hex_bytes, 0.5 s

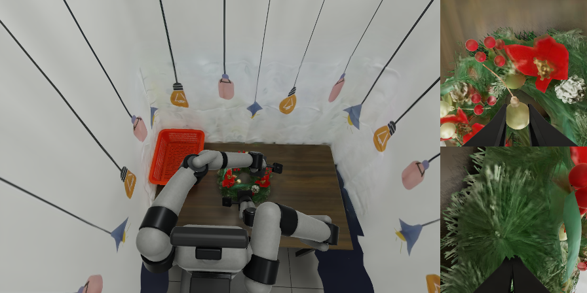R 102 1200 430, -8 74 67, -1 -68 74, 0. L 183 1114 511, 18 98 10, -21 14 -97, 19. Camera 1244, -1 86 51, 100 1 0

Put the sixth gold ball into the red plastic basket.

800800800800800800FFF4D97877687FA810831F09
